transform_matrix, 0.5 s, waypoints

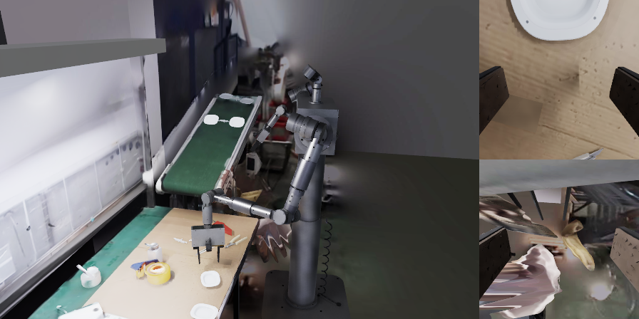R 295 -454 324, 55 -3 -83, -3 -100 2, 78. L 414 401 53, -3 11 -99, 96 27 1, 78. Camera 88 1769 1053, 13 -93 -34, -99 -13 0
right matrix: 0.834 -0.025 0.552 0.295 -0.012 -1.000 -0.028 -0.454 0.552 0.017 -0.834 0.324; gripper: 0.078
left matrix: -0.271 0.962 -0.025 0.414 0.956 0.272 0.113 0.401 0.116 0.006 -0.993 0.053; gripper: 0.078

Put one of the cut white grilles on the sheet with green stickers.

right matrix: 0.833 -0.027 0.552 0.295 -0.013 -0.999 -0.029 -0.457 0.552 0.017 -0.833 0.324
left matrix: -0.322 0.946 -0.029 0.414 0.939 0.323 0.118 0.421 0.121 0.010 -0.993 0.047
